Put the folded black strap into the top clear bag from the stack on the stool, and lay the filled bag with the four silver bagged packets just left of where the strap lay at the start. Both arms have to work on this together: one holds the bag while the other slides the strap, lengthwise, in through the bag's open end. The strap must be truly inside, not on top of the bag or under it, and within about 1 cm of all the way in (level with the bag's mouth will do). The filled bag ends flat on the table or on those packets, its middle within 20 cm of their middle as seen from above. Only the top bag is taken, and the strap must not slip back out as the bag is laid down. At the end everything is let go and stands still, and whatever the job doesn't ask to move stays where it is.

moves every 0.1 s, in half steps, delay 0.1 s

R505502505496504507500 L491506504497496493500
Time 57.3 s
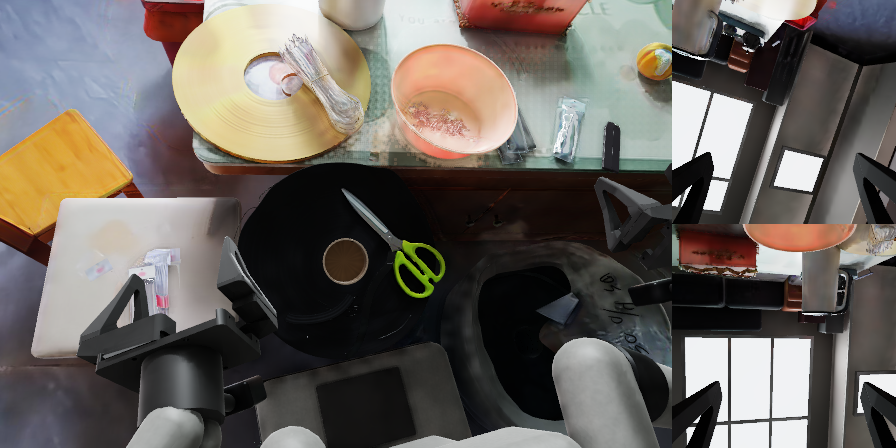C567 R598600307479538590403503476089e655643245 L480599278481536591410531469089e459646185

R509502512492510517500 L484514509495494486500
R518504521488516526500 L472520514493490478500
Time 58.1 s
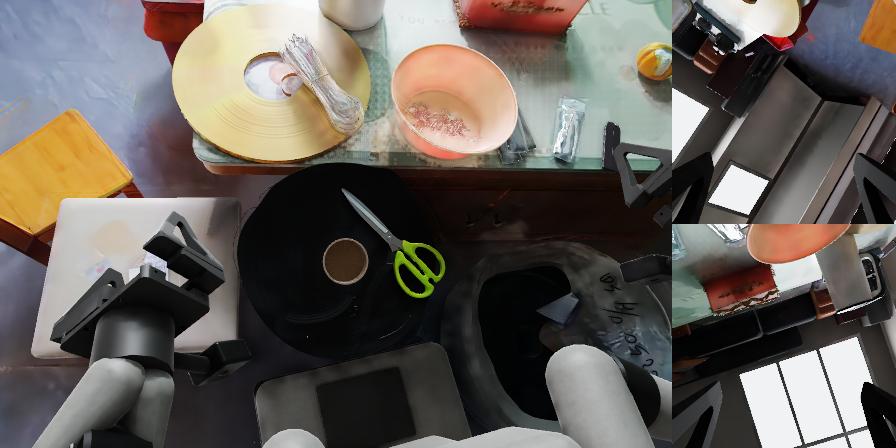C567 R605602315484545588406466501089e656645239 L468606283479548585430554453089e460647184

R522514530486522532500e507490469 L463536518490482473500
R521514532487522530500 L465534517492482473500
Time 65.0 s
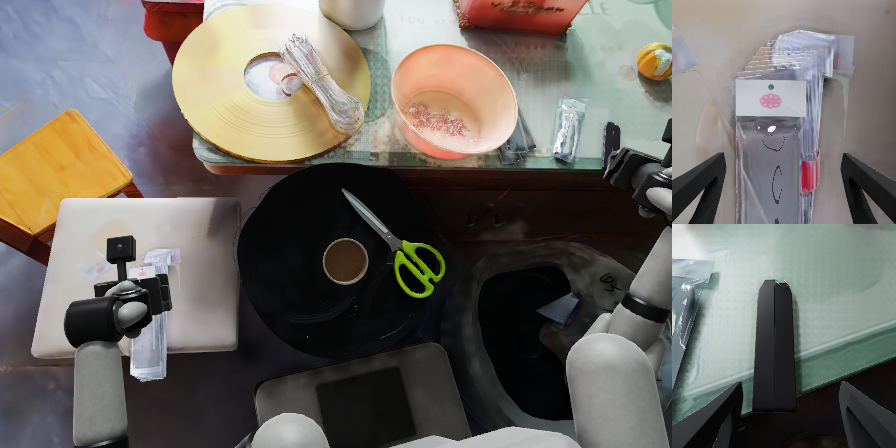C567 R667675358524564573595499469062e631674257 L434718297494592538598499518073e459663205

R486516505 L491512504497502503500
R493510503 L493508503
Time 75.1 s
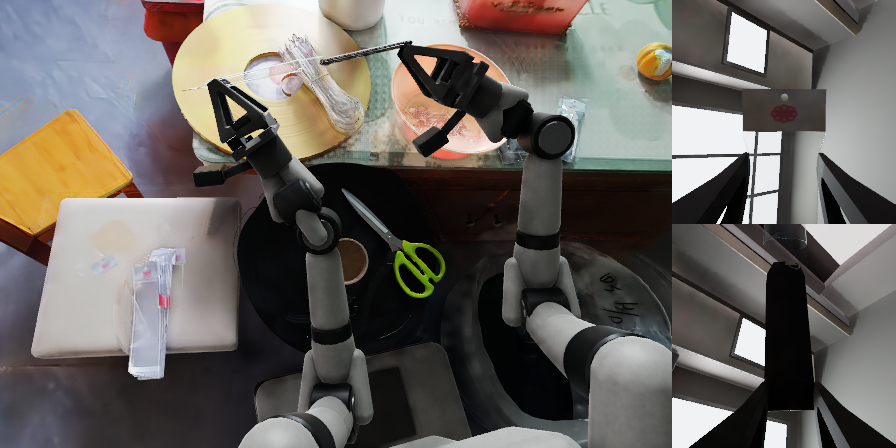C567 R538613358408473530500426433029e605668280 L476624348440447560497427432042e524685243

R486502497
R486500499
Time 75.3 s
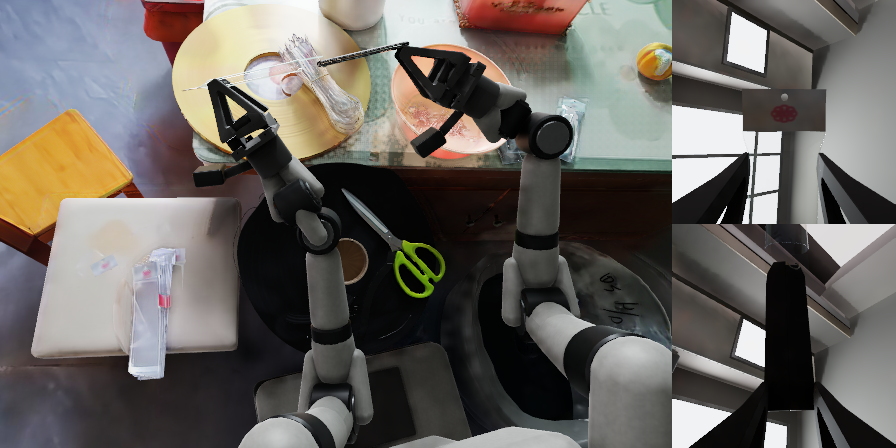C567 R537613358408473529500426433029e605668280 L476624348440447560497427432042e524685243

R486500499
R488500497e484504500
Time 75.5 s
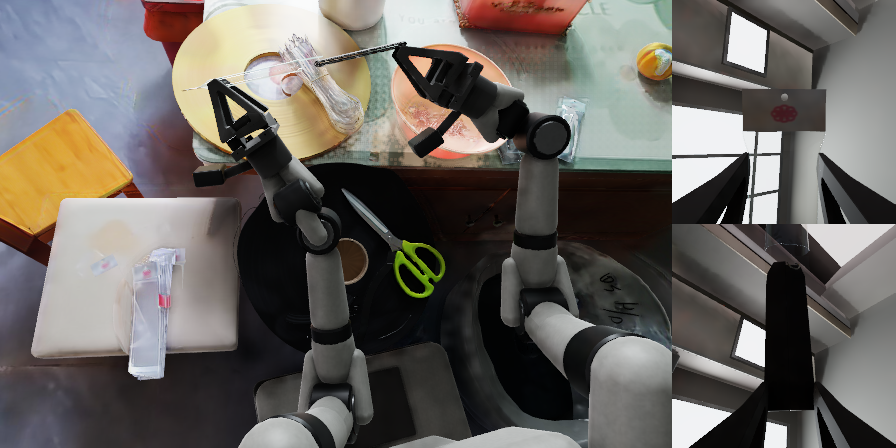C567 R536613358408473529500426433029e604668280 L476624348440447560497427432042e524685243

R488500497e482504500
R492500498
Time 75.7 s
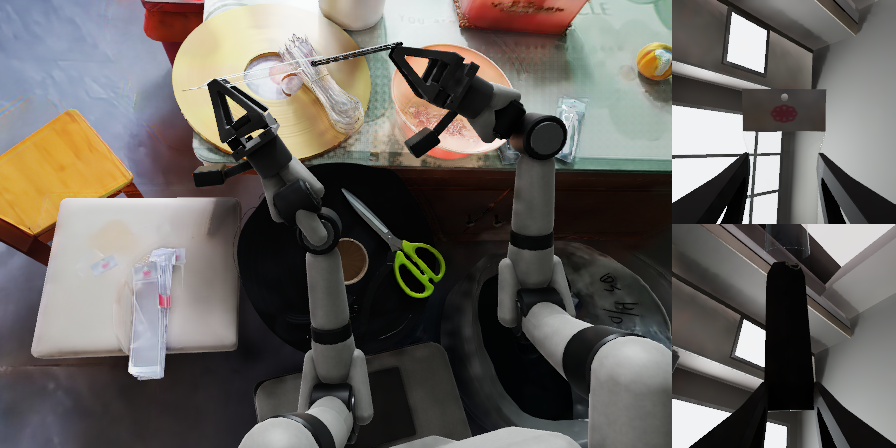C567 R535613357408473529500426433029e603669280 L476624348440447560497427432042e524685243

hold
hold
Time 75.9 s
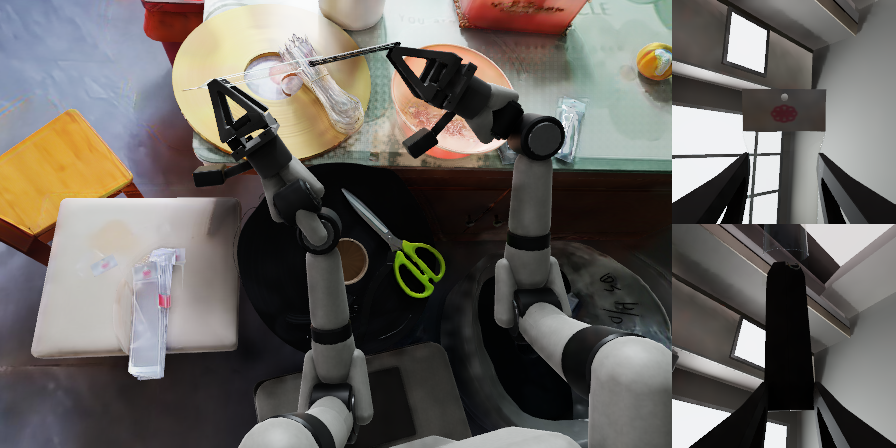C567 R534613357408473530500426432029e602669280 L476624348440447560497427432042e524685243

hold
R490500498
R484500496
R481502495
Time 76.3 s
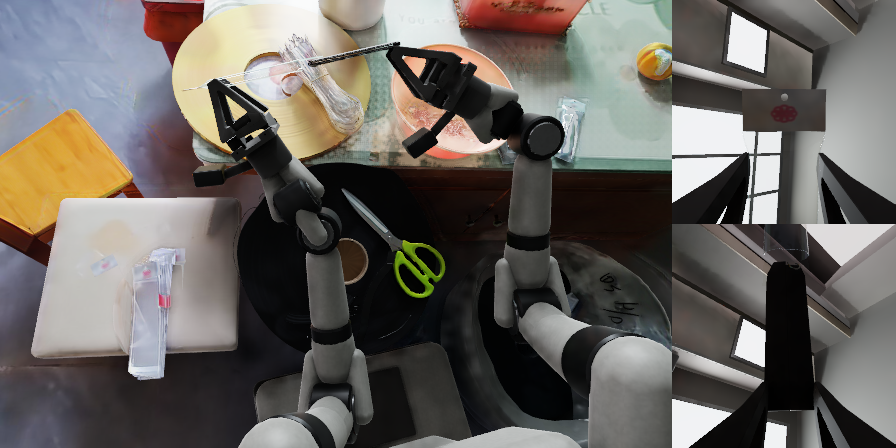C567 R534614357408473529500426432029e602669280 L476624348440447560497427432042e524685243

R481500495
R478502497
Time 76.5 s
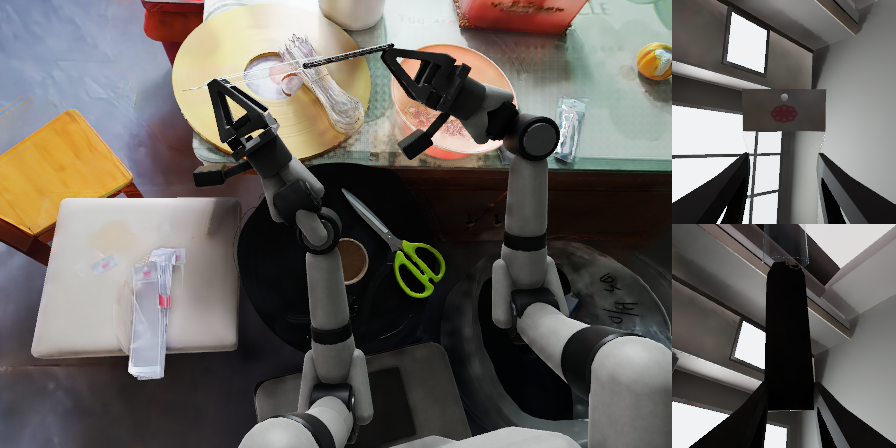C567 R532614357408473529500426433029e601669280 L476624348440447560497427432042e524685243

R474504496
R461508491
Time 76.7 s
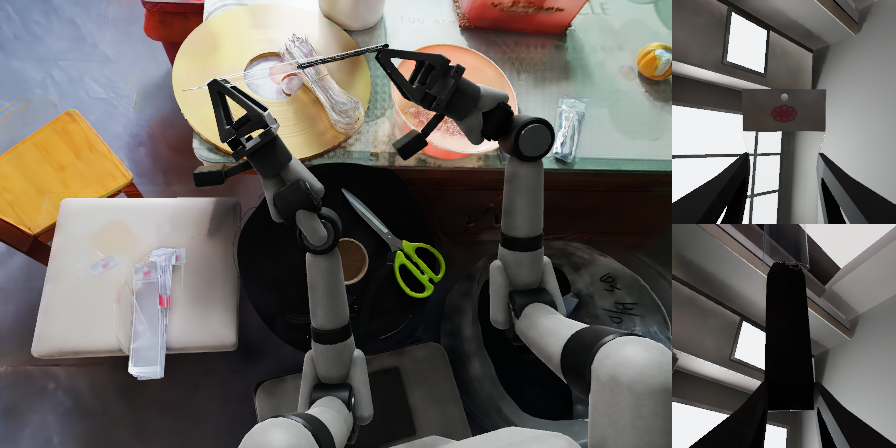C567 R530614356408473529500426432029e600670280 L476624348440447560497427432042e524685243

R451508489
R440510486
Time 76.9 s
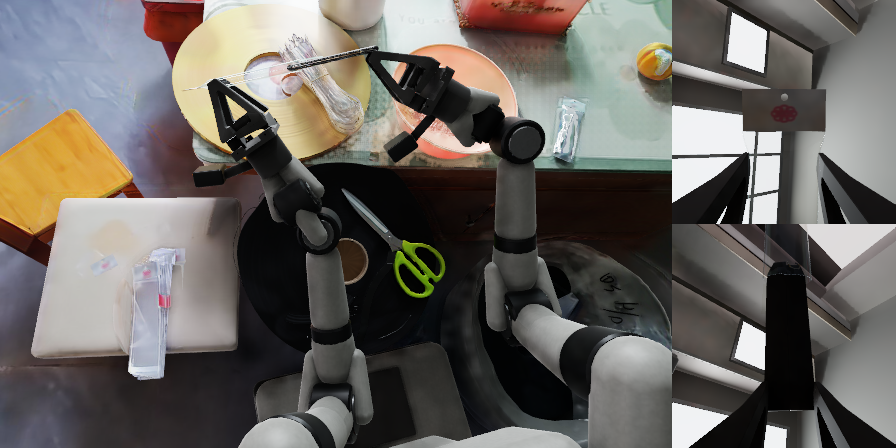C567 R525615356408473529500426432029e598670279 L476624348440447560497427432042e524685243

R443510489
R457508492
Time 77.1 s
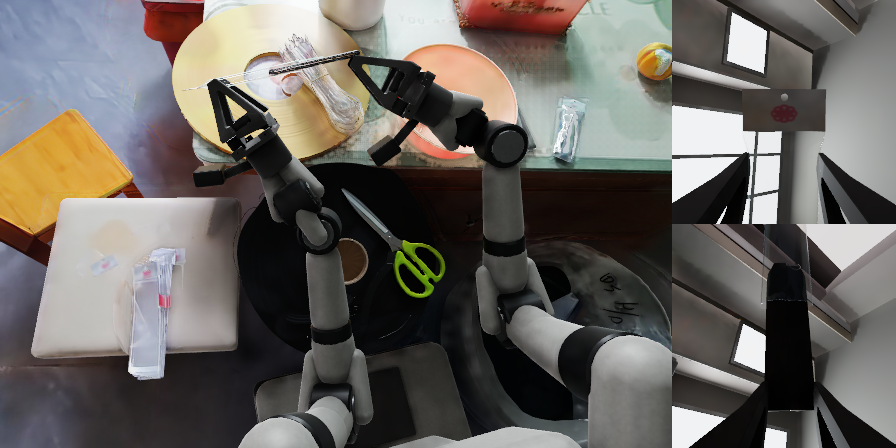C567 R519616354408473529500426432029e596671279 L475624348440447560497427432042e524685243

R468506495
R470506495
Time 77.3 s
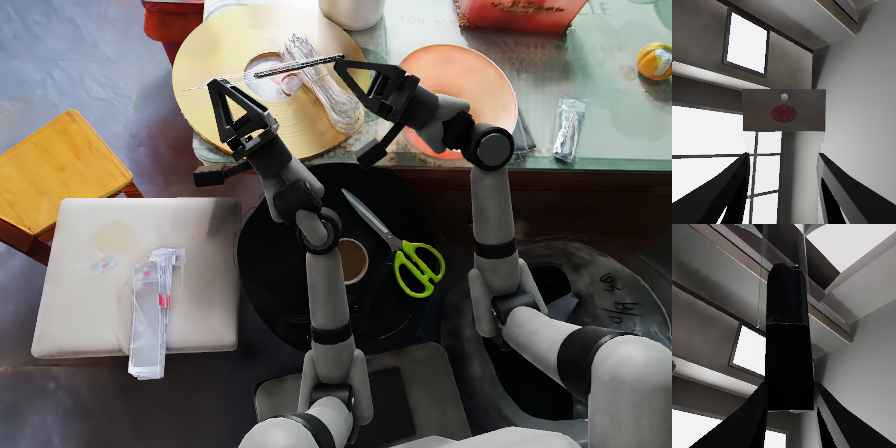C567 R515617353408473529500427432029e594672278 L475624348440447560497427432042e524685243

R470508495
R476506498
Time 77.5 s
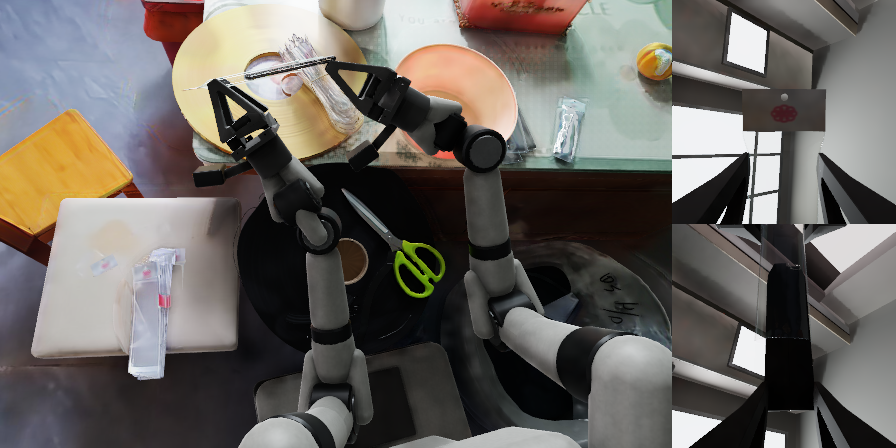C567 R512617352408473529500427432029e593672278 L475624348440447560497427432042e524685243

R482504498
R488502497
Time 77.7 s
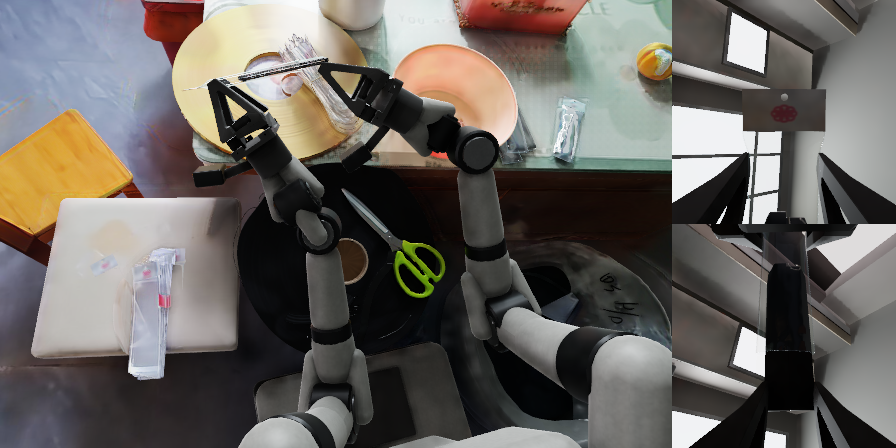C567 R510618352408473529500427432029e592672278 L475624348440447560497427432042e524685243

R490502500
R490502500
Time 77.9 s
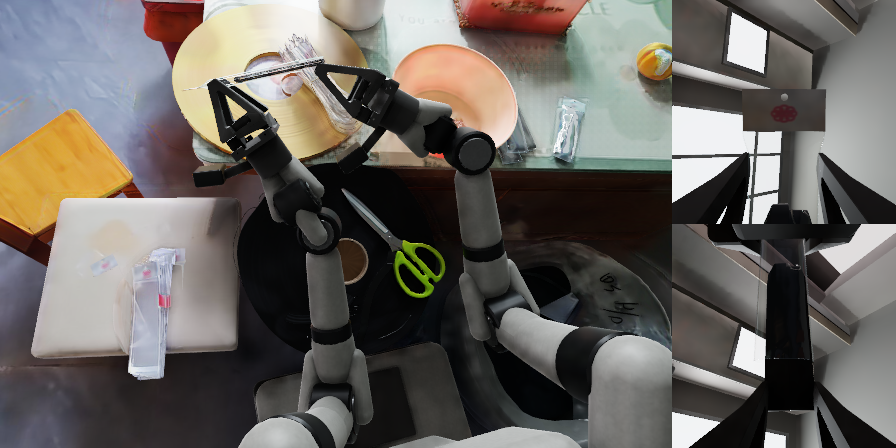C567 R509618352408473529500427432029e591672278 L475624348440447560497427432042e524685243

R486504497
R486504499
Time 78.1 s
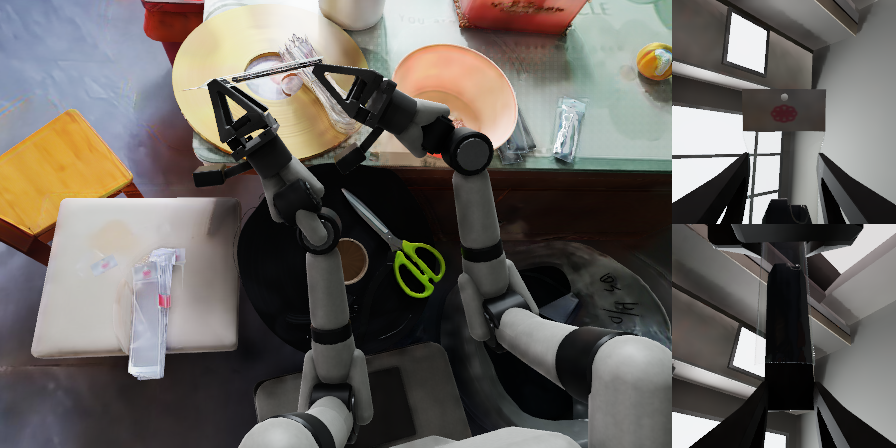C567 R508618352408473529500427432029e591672278 L475624348440447560497427432042e524685243

R486504499
R492502498
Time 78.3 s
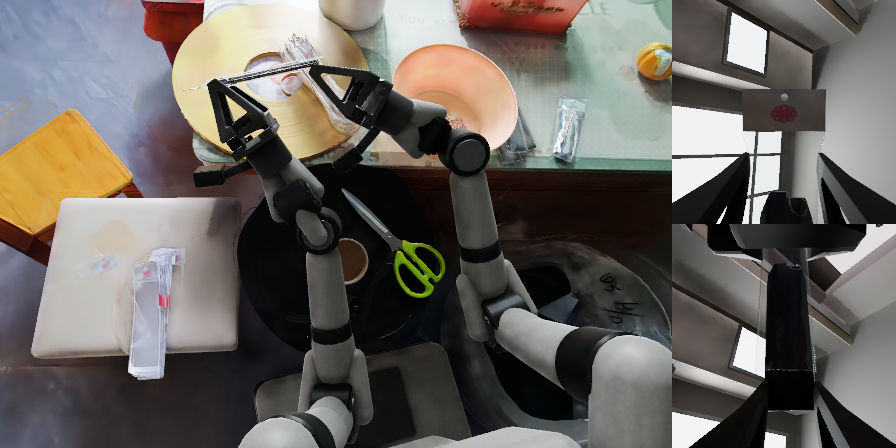C567 R507619352408473529500426432029e590672278 L475624348440447560497427432042e524685243

hold
hold
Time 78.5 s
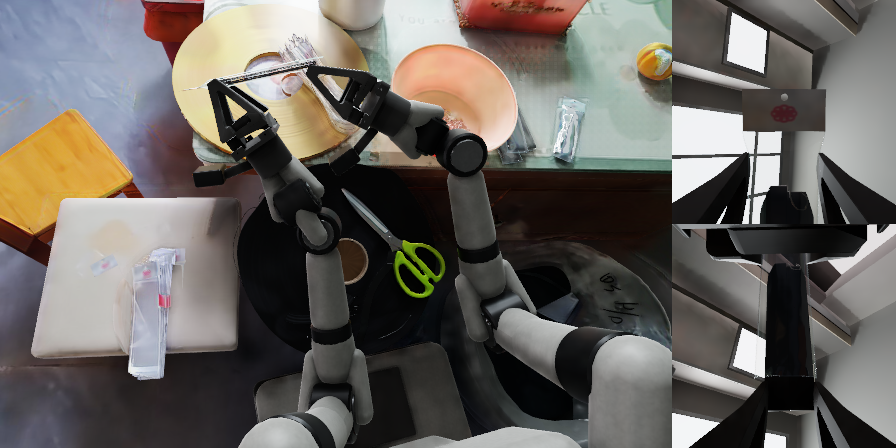C567 R507619351408473529500426432029e590672278 L475624348440447560497427432042e524685243

hold
hold
hold
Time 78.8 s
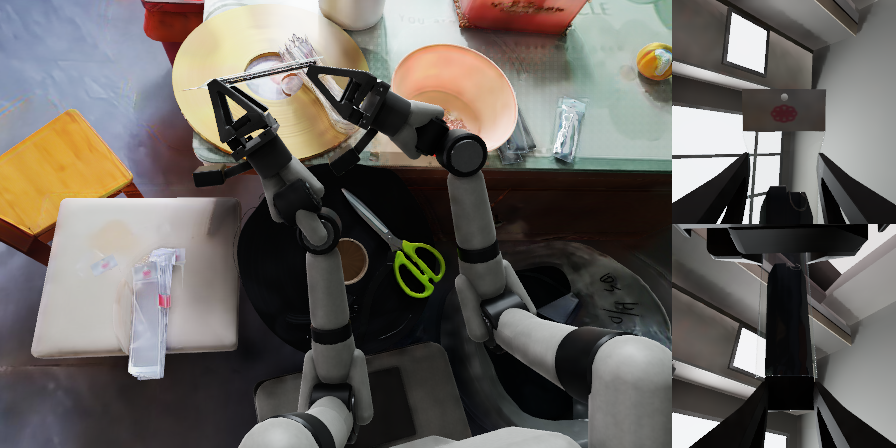C567 R507619352408473529500426432029e590672278 L475624348440447560497427432042e524685243

hold
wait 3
R500500500500500500527
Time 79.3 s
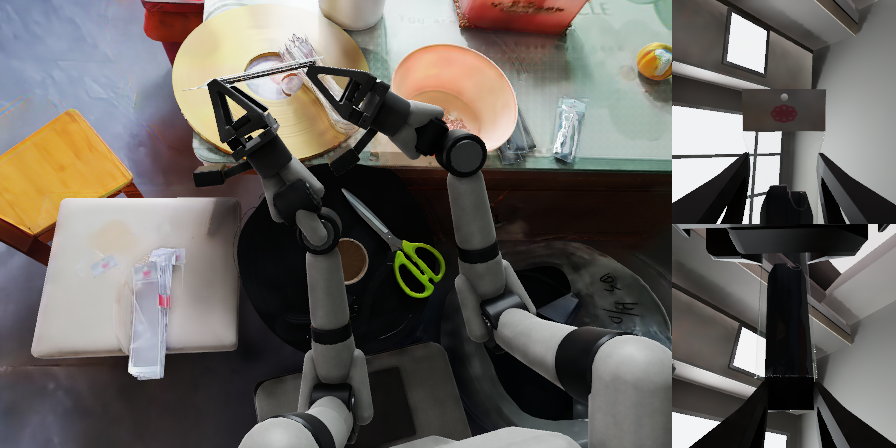C567 R507619352408473529500426432029e590672277 L475624348440447560497427432042e524685243

R500500500500500500527
R500500500500500500520
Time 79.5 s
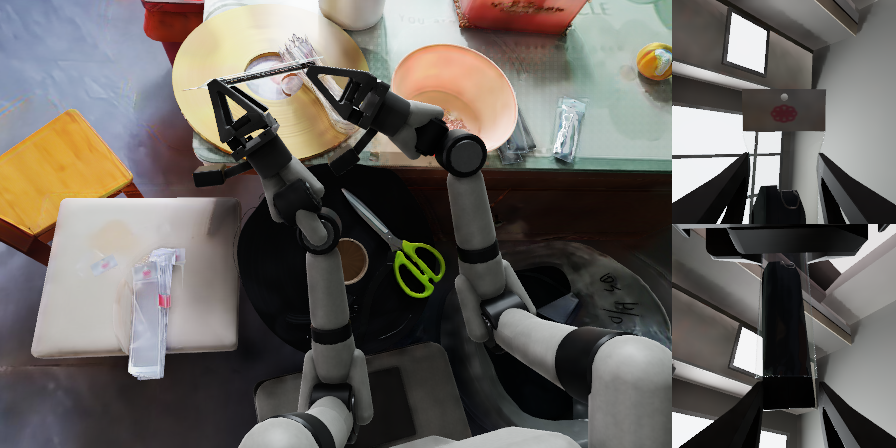C567 R507619352408473529500426432043e590672277 L475624348440447560497427432042e524685243

hold
hold
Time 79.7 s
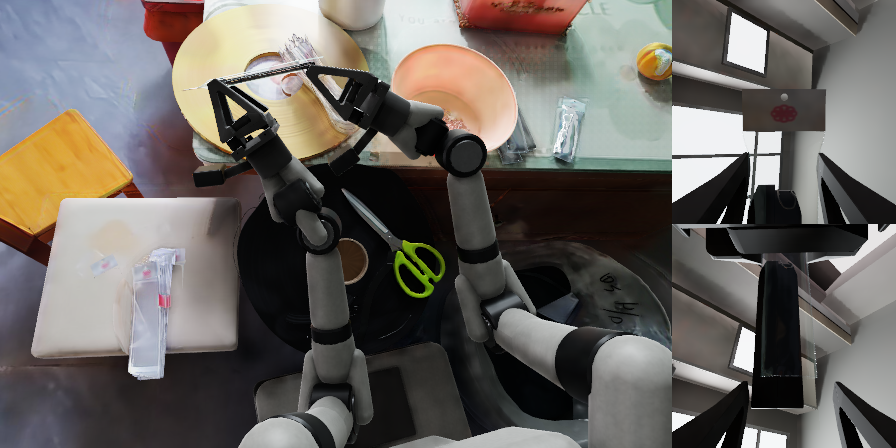C567 R507619352408473529500426432054e590672277 L475624348440447560497427432042e524685243

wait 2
R487500501500502498510
R477502501500502498510
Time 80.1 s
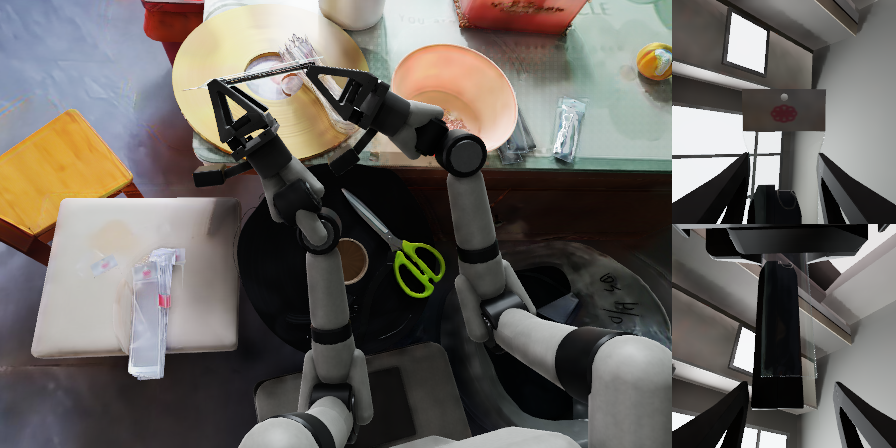C567 R506619352408473530500426432056e590672277 L475624348440447560497427432042e524685243

R475502500501502496506
R485498503
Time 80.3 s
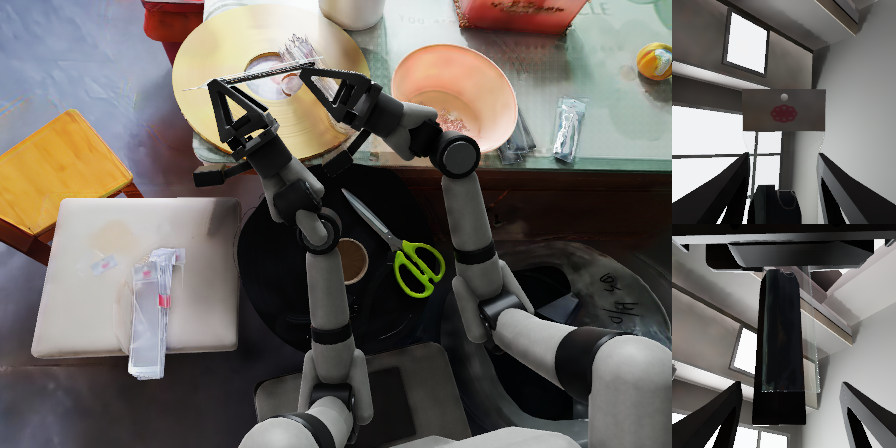C567 R504620351408474530499426433063e589672277 L475624348440447560497427432042e524685243

R489496504
R487496503
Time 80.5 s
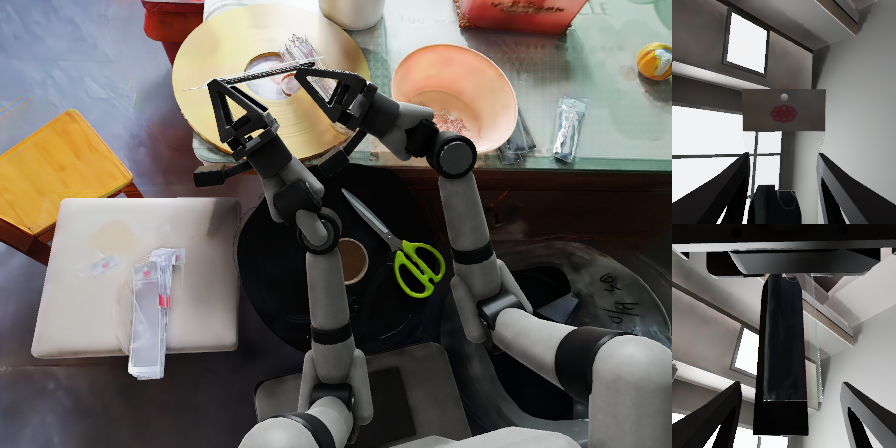C567 R503620351408474530499426433063e589672278 L475624348440447560497427432042e524685243

R485498501
R487496501
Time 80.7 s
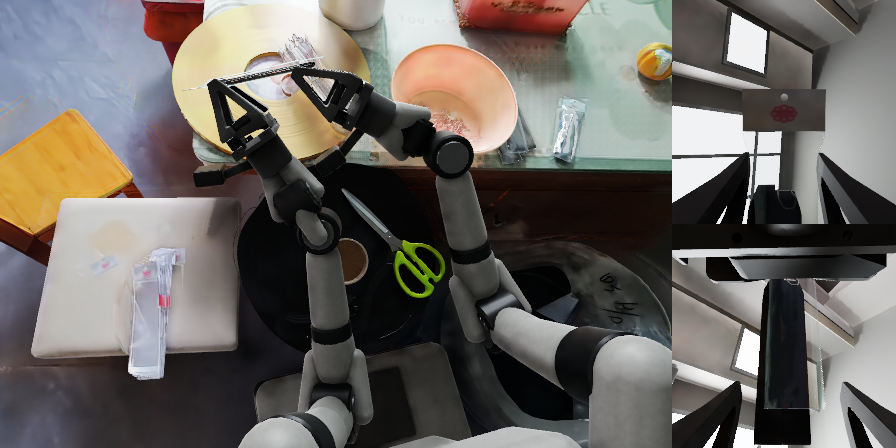C567 R501620352408474530498426433063e588672278 L475624348440447560497427432042e524685243

R487494501
R489494502
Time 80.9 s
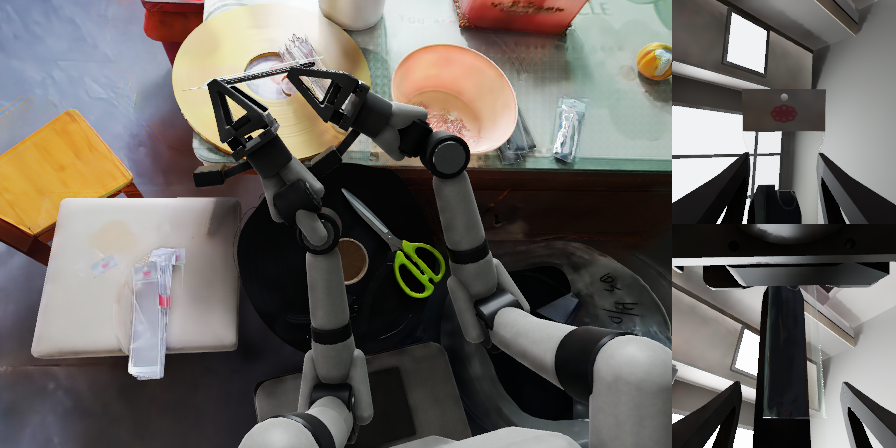C567 R500620351408474530498426433063e587671278 L475624348440447560497427432042e524685243

R494494501502500500466
R498496501502502500466
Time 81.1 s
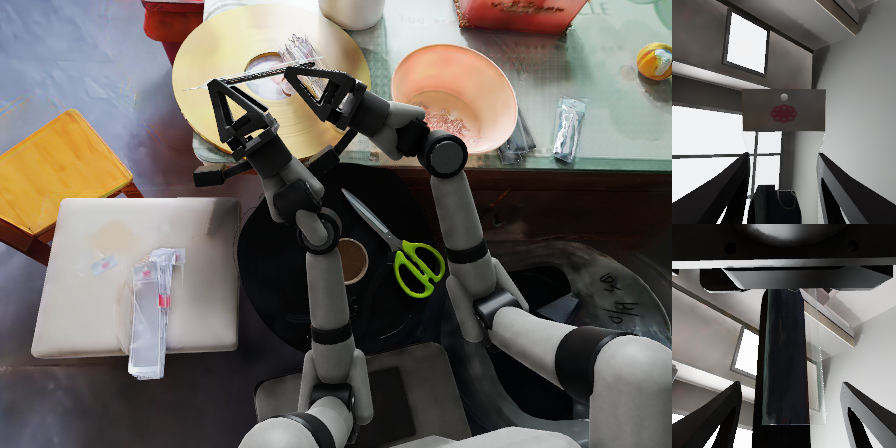C567 R499620352408474530498426433057e587671278 L475624348440447560497427432042e524685243

R500496500502502500480
R500496500502500500488
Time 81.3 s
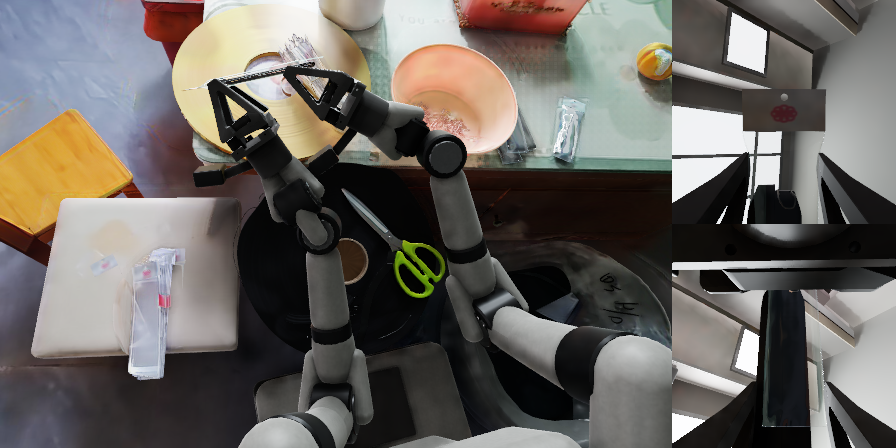C567 R499620352408474531498426433042e587671278 L475624348440447560497427432042e524685243

R500496502502500499488
R500498500500500500488
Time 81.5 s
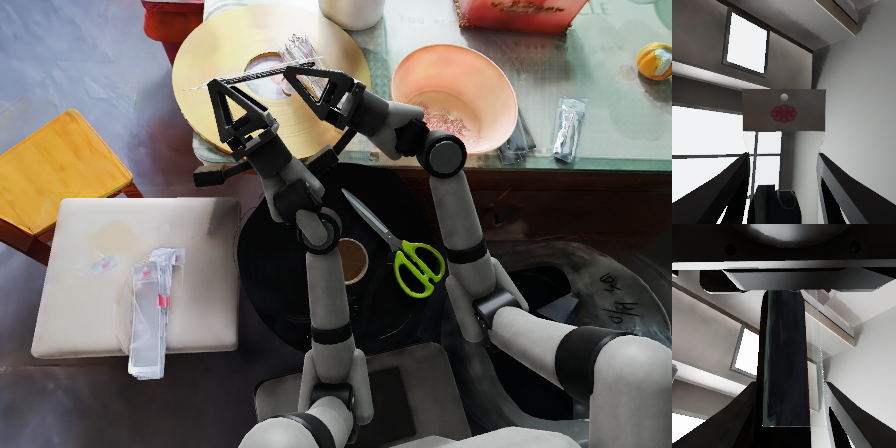C567 R499620352408474531498426432042e587671278 L475624348439447559497427432042e524685243

hold
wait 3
L500500500500498500527
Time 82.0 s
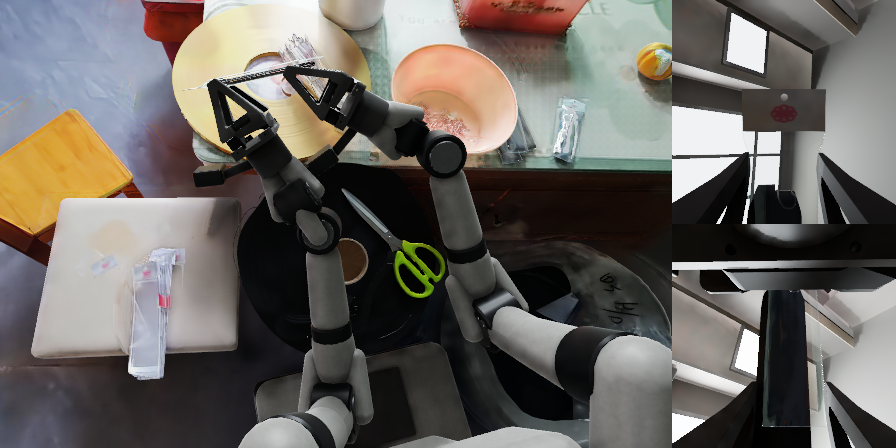C567 R499620352408474530498426432042e587671278 L475624348439447559497427432042e524685243

L500498500500498500527
L500500500500500500520
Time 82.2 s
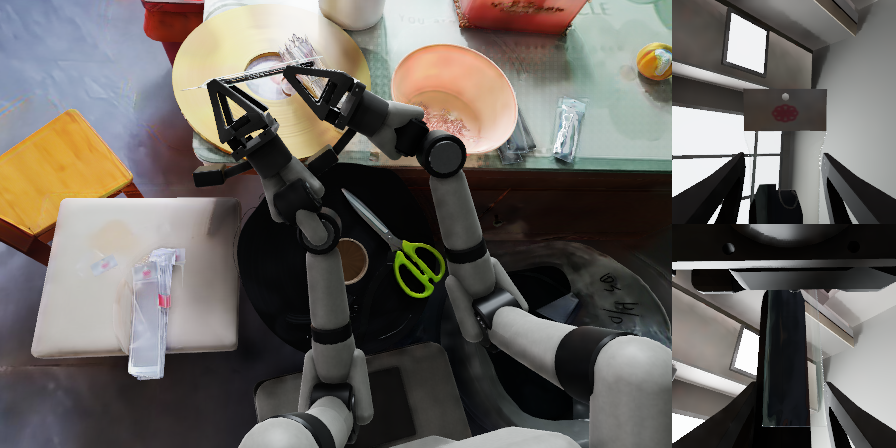C567 R499620352408474530498426432042e587671278 L475624348439447559498427432057e524685243

hold
hold
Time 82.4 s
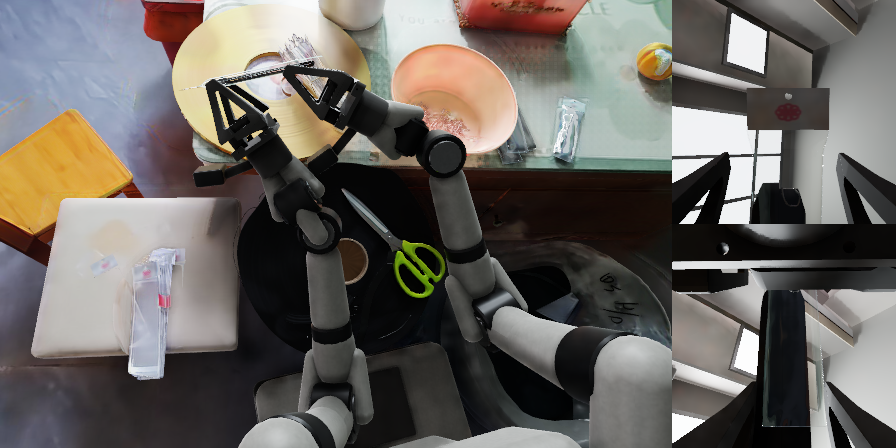C567 R499619351408474530499426432042e587671278 L476624348439447559498426432067e524685243

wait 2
L488508491
L475516482
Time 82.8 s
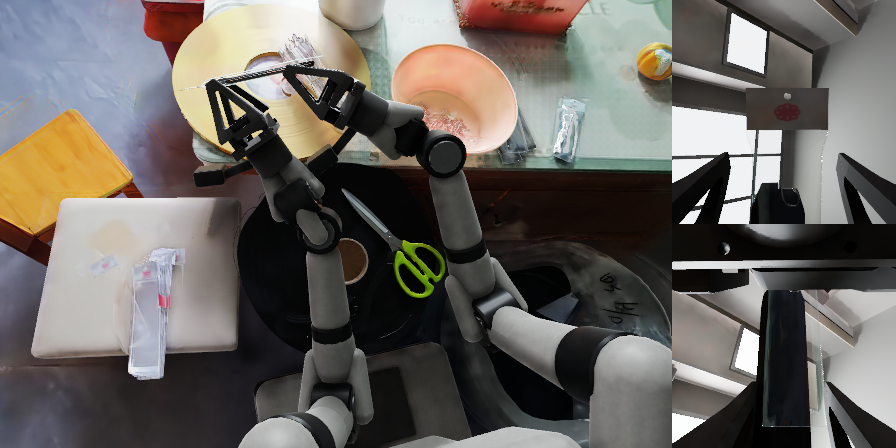C567 R499620352408474531498426432042e587671278 L475624348439447559498427432068e523685243

R506502501500500490490 L453522475
R509504504501500480490 L432536474
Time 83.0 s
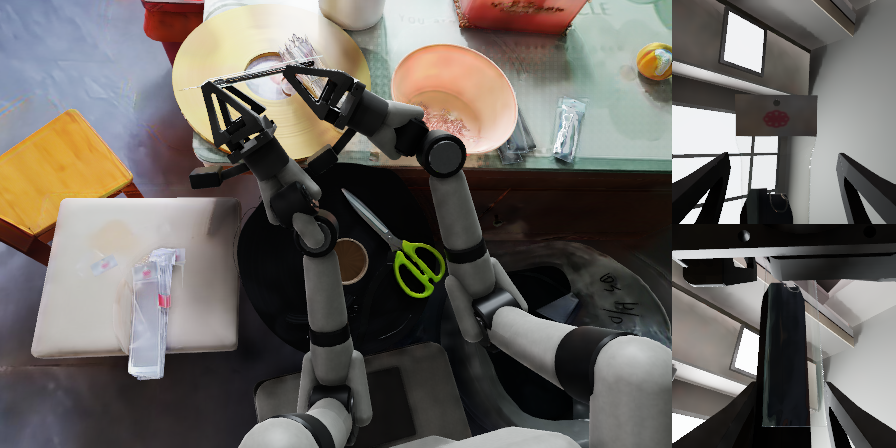C567 R499620352408475531497426433042e587671278 L473624346440446559497427431068e523686242

R512496503501500486490 L455522483
R514498503501500480490 L468512488
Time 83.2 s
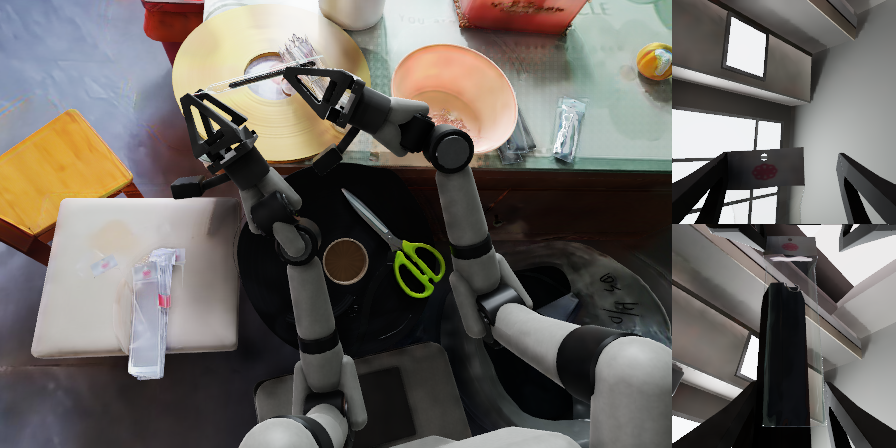C567 R500620352407482531492427432042e588670280 L466628344439447559498427432068e521687240

R518506502499500467490 L460510489
R527504508501502459490 L456508486
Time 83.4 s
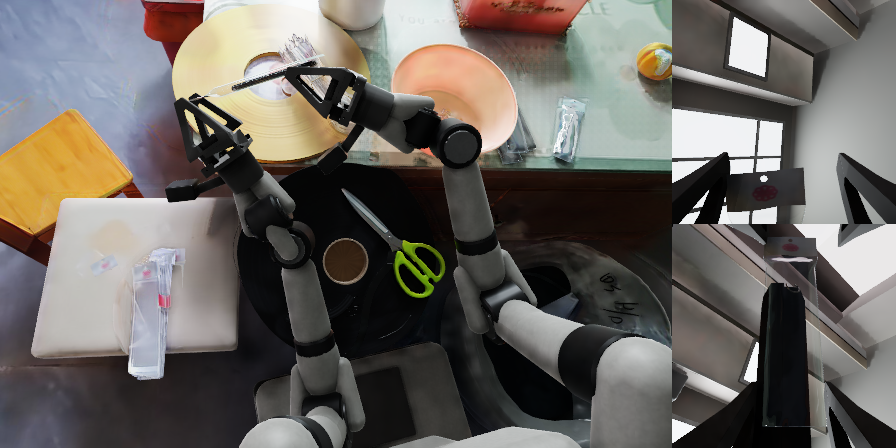C567 R500621352405489530487427433042e590668281 L464630344440448560496426432068e520687239

R530508513502504457490 L470500487
R529504507499500461490 L491500496
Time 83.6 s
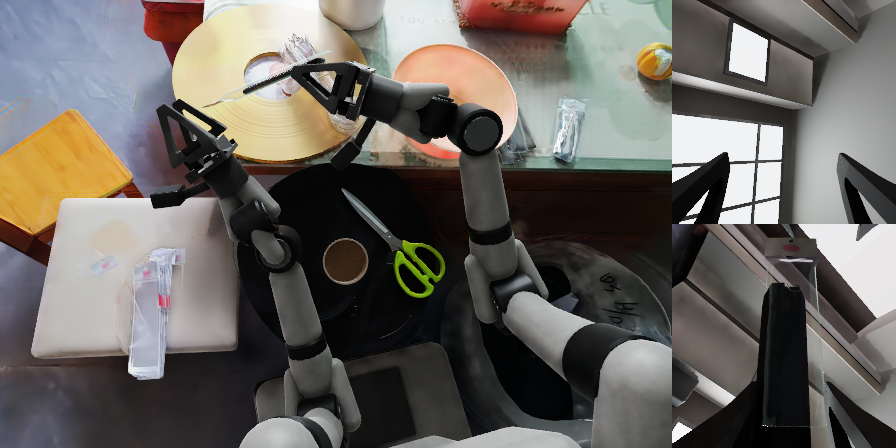C567 R503621353405504531475430433042e592664285 L460631342439448559498426433068e519688239

R531502507499502461490
R542500514499506461490 L495498497
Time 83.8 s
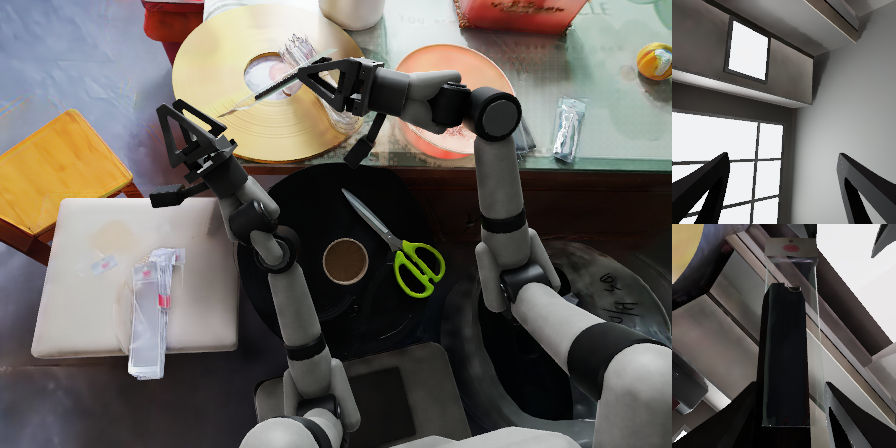C567 R506622353407518531465434433042e595659288 L460631342439448560497426432068e519688238

R548502513499506461490 L495498497
R562500516498510463490 L497500497
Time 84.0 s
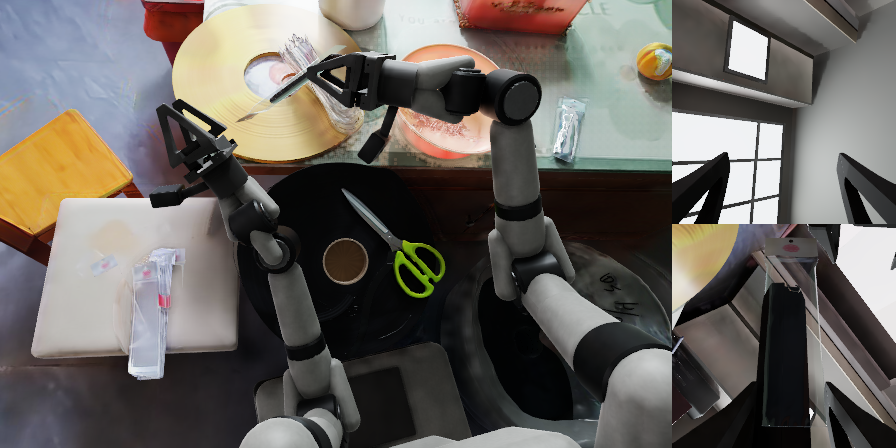C567 R510623354411531533455439435042e598654290 L460631342439448560497426432068e519688238

R574498517498512465490e573432515 L498500500
R556496513499510477490e560448508
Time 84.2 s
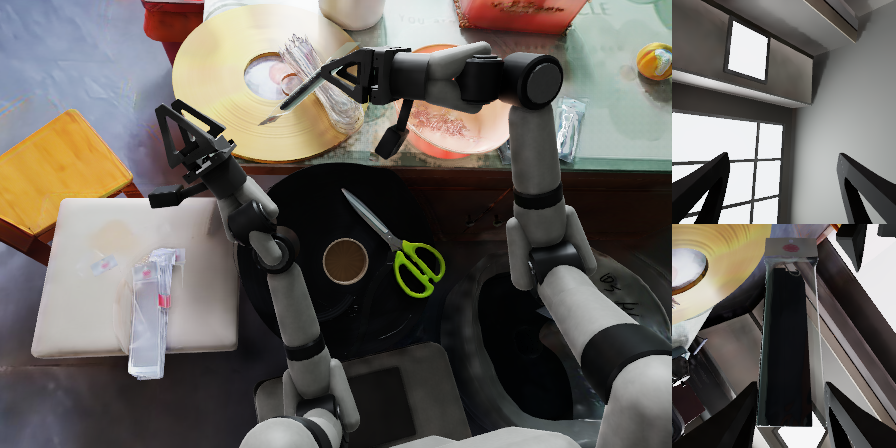C567 R516623356417542536445445437042e603648292 L459631342439447560497426432068e519688238

R554498515499512487490
R559500512494514492490
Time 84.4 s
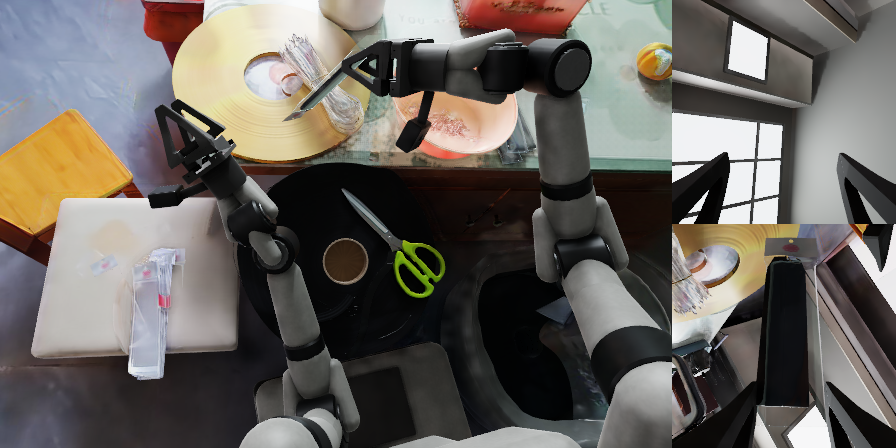C567 R522621358421548539439449439042e609642293 L459631342439447560497426432068e519688238

R574502515494518490490
R556498513497514493490
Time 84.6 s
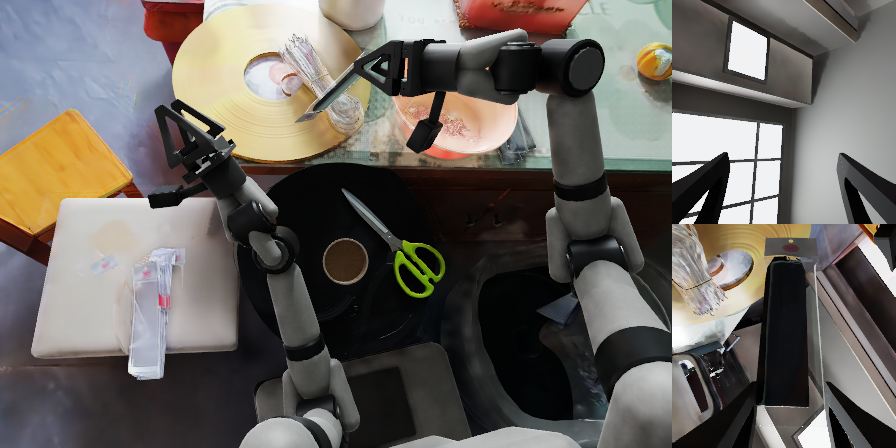C567 R528622358425551541434450444042e613641292 L459631342439447559497427432068e519688238

R553494512496514501490
R561496512492518508490
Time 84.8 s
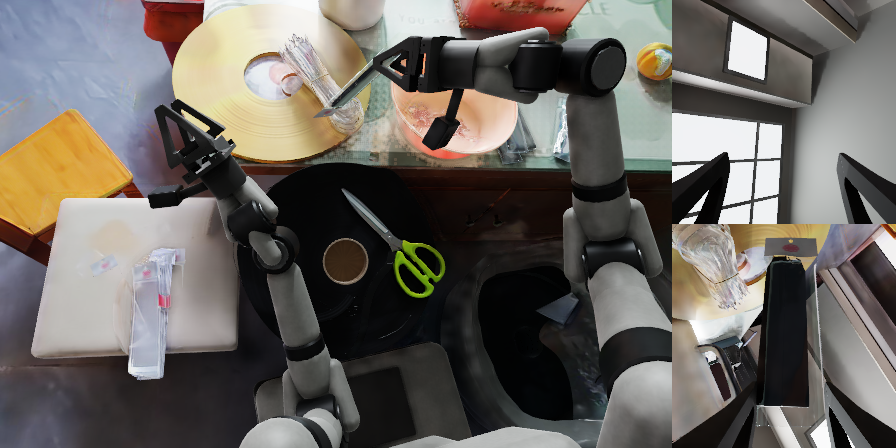C567 R534621360428553545431451447042e618640291 L459631342439447559497427432068e519688238

R578498518491522510490
R553508512493514504490
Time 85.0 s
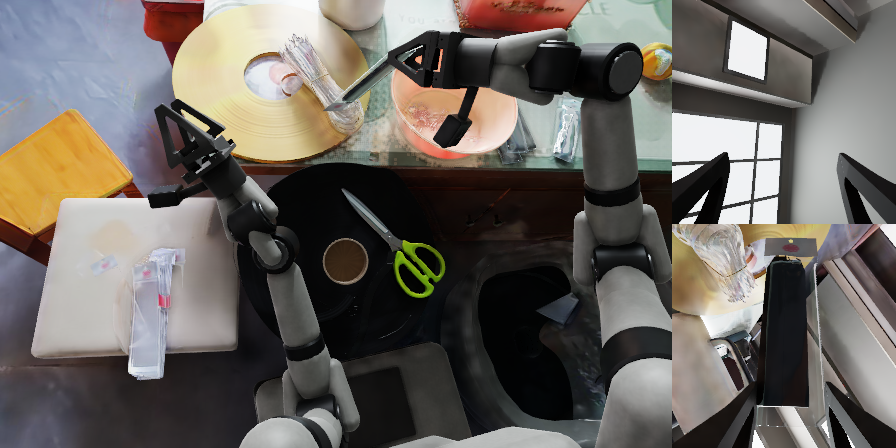C567 R540620361429551548430447453042e622640289 L459630342439447559497427432068e519688238

R547506509492514508490
R559496510492520519490
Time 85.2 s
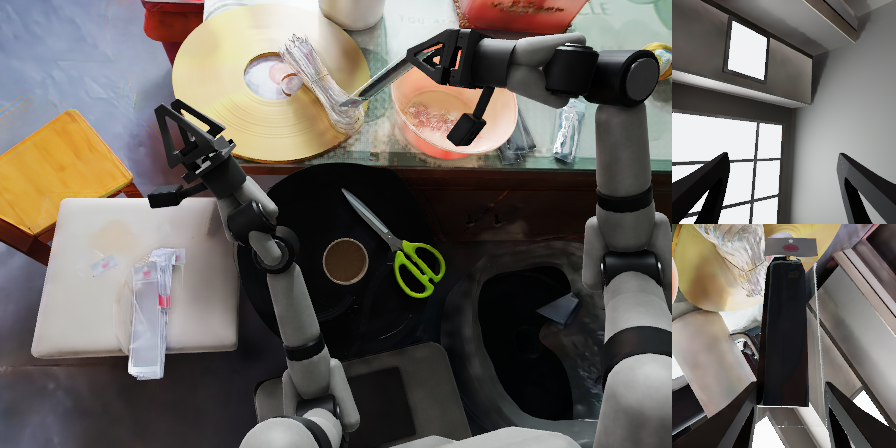C567 R545620362431551551428445458042e625642287 L459630342439447559497427432068e519688238

R564500515492520517490
R561512512488520518490
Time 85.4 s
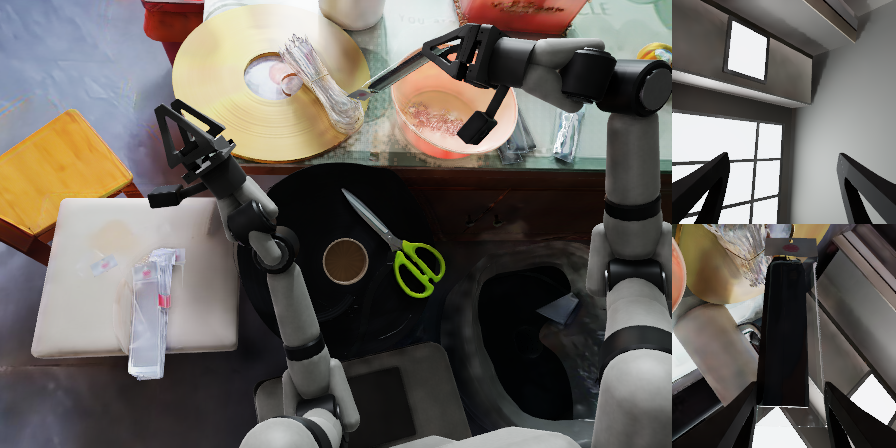C567 R552618364431547555429439464042e628644285 L459630342439447559497427432068e519688238

R561506510486524524490
R547504509492516517490e507534479
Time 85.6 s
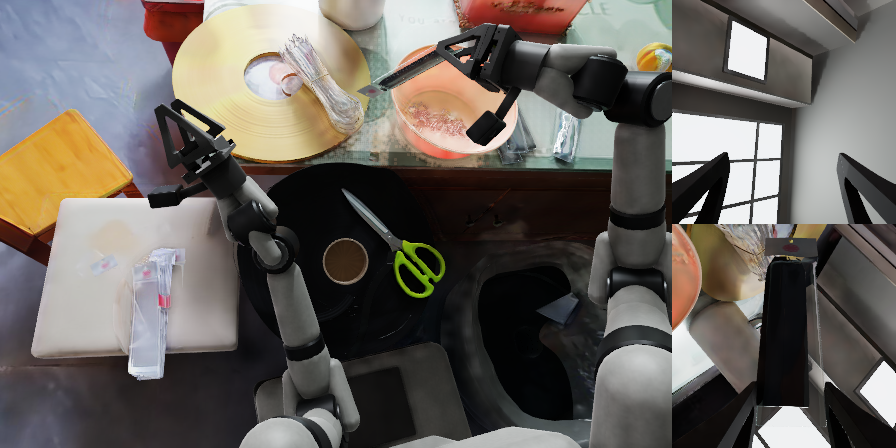C567 R557618365432545558432433472042e630647283 L459630342439447559497427432068e519688238

R541510508490514516490e500534482
R550504507488520524490
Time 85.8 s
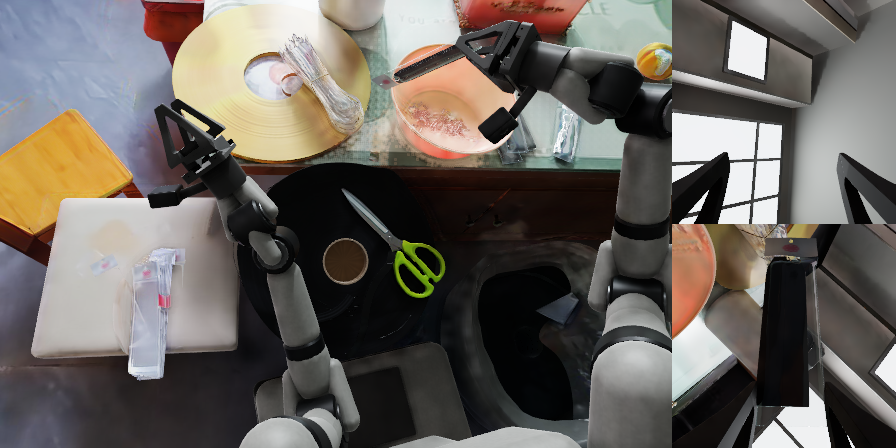C567 R563618366433543561434428478042e631650280 L459630342439447559497427432068e519688238

R564502515487528530490
R555510511485524529490
